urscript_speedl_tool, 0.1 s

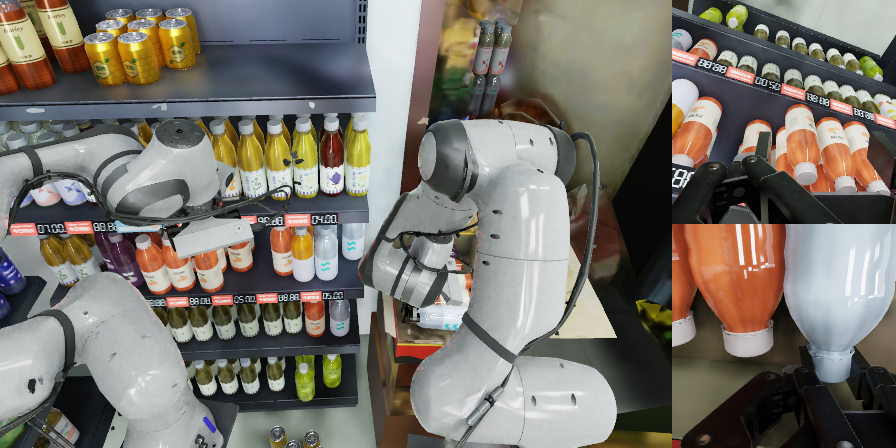R 190 1004 730, -8 99 10, -2 10 -99, 29. L -267 682 666, -10 97 24, -92 0 -38, 74. Camera 1022, 0 68 74, 100 0 0

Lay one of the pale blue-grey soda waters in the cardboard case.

speedl(in_tool([-0.005, -0.001, -0.003, 0.00, 0.00, 0.00]), a=5) # right
rq_move(242) # right
speedl(in_tool([0.000, 0.000, 0.000, 0.00, 0.00, 0.00]), a=5) # left
rq_move(41) # left
